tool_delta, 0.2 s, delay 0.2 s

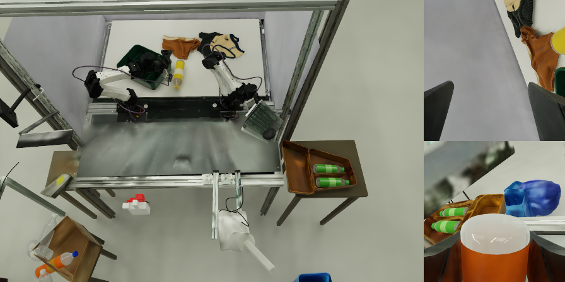R 259 1480 863, 27 -12 -95, -88 36 -30, 57. L -281 1482 1340, 77 33 54, -33 94 -10, 91. Camera 1722, -1 89 46, 100 2 0

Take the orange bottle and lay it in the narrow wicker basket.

R509534544489516512490 L500500500500500500501
